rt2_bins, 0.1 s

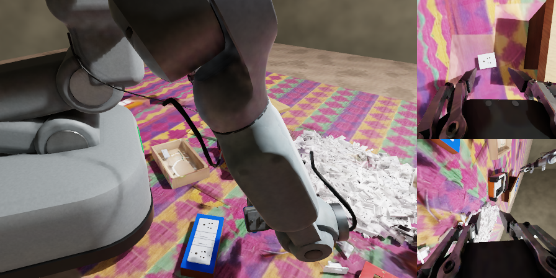R 344 -326 170, 37 78 -51, 4 54 84, 43. L 431 601 96, 38 13 -92, 35 -94 1, 70. Camera -5 -793 663, 28 81 -51, 95 -32 0

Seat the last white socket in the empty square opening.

0 128 128 128 128 128 128 145 128 130 124 129 129 135 79
